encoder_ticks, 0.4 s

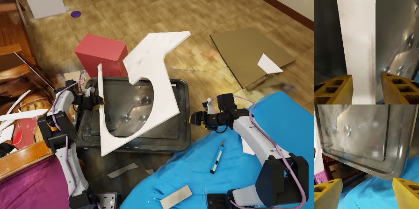R joints 6 96 66 -41 -36 17, 343 -176 136, 20 62 -76, -1 -78 -63, 66. L joints 16 146 120 -60 38 -2, 507 355 27, 23 -57 -79, 23 -76 61, 35. Camera 49 7 878, 47 1 -88, 0 -100 -1
2113,3140,2796,1580,1635,2239,66,2235,3709,3415,1362,2477,2020,35

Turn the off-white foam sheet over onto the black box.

2205,3373,2883,2015,1392,2555,66,2169,3572,3161,1777,2758,1705,9
